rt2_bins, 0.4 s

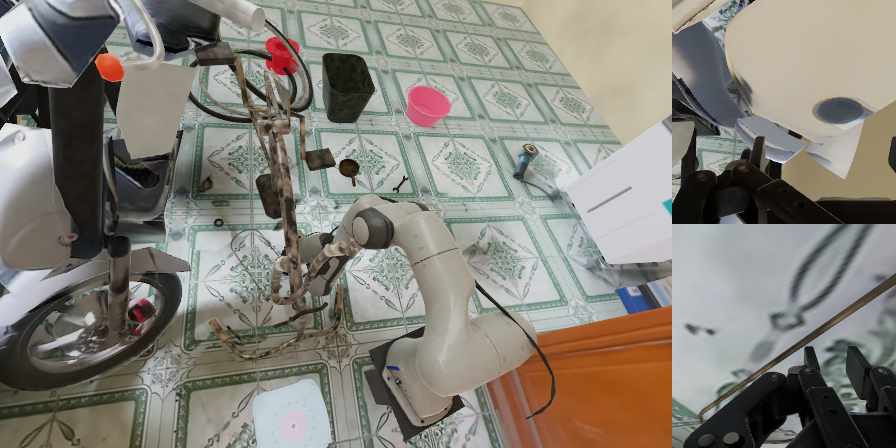R 523 -167 15, 26 41 -88, -86 51 -2, 27. L 357 734 829, 46 -1 -89, 3 100 0, 87. Camera 81 -3 1218, 39 -34 -86, -37 -91 19

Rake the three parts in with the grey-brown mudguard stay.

0 150 114 125 126 130 103 179 128 128 128 128 128 128 1
